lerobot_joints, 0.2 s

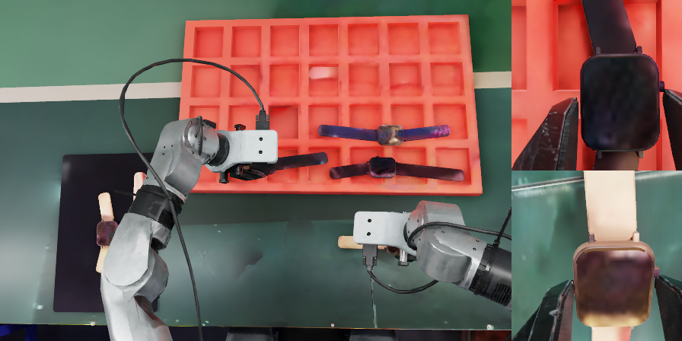R joints -60 -58 70 -20 21 63 50, 231 -152 34, -4 8 -100, 99 -13 -5, 35. L joints -74 38 -70 47 -24 6 -68, 363 75 61, 2 -52 -85, -100 3 -4, 35. Camera 158 9 845, 24 9 -97, 0 -100 -9
{"right_j1.pos": -59.5, "right_j2.pos": -58.1, "right_j3.pos": 69.7, "right_j4.pos": -19.9, "right_j5.pos": 21.4, "right_j6.pos": 63.2, "right_j7.pos": 49.6, "right_grip.pos": 42, "left_j1.pos": -74.1, "left_j2.pos": 38.4, "left_j3.pos": -69.7, "left_j4.pos": 46.9, "left_j5.pos": -23.9, "left_j6.pos": 5.5, "left_j7.pos": -68.0, "left_grip.pos": 43}

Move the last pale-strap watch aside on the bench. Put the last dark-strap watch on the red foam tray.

{"right_j1.pos": -58.9, "right_j2.pos": -57.5, "right_j3.pos": 69.9, "right_j4.pos": -19.1, "right_j5.pos": 21.0, "right_j6.pos": 62.4, "right_j7.pos": 49.0, "right_grip.pos": 0, "left_j1.pos": -74.1, "left_j2.pos": 37.2, "left_j3.pos": -69.4, "left_j4.pos": 49.5, "left_j5.pos": -23.7, "left_j6.pos": 3.9, "left_j7.pos": -67.6, "left_grip.pos": 0}
